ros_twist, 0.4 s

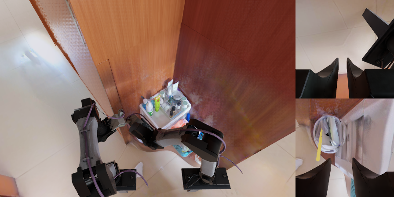R 258 80 260, 73 26 -64, 58 -72 37, 35. L 158 271 382, 10 -23 -97, -89 -46 2, 13. Camera -146 43 1160, 57 1 -82, -1 -100 -2

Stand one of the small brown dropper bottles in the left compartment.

right_twist: {linear: {x: -0.016, y: -0.100, z: 0.155}, angular: {x: 0.10, y: 0.06, z: -0.13}}
right_gripper: {position: 0.036}
left_twist: {linear: {x: 0.000, y: 0.000, z: 0.000}, angular: {x: 0.00, y: 0.00, z: 0.00}}
left_gripper: {position: 0.012}
